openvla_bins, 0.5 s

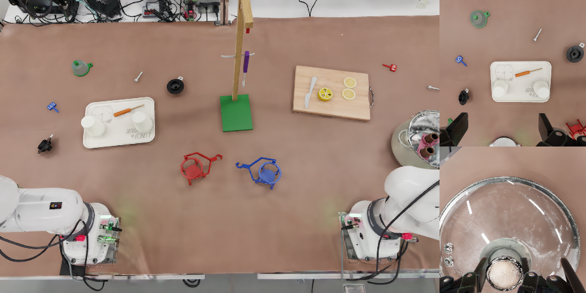R 1057 180 952, 0 36 93, -59 75 -28, 43. L -484 -372 752, -3 45 89, 100 -7 7, 84. Camera 1045, -1 -36 -93

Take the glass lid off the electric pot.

128 129 132 128 128 128 9 128 128 128 128 128 128 255
